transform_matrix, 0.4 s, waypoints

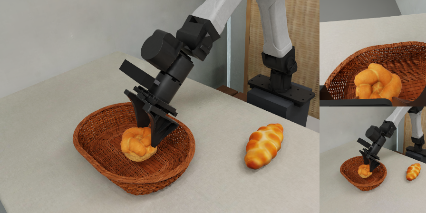R 488 -33 88, 74 -8 -66, -11 -99 1, 55. Camera 792 459 548, -48 -68 -55, -77 63 -11
matrix: 0.662 -0.106 0.742 0.488 -0.066 -0.994 -0.084 -0.033 0.747 0.007 -0.665 0.088; gripper: 0.055

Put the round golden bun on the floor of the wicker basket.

matrix: 0.713 -0.116 0.692 0.475 -0.082 -0.993 -0.082 -0.028 0.697 0.001 -0.717 0.043; gripper: 0.053
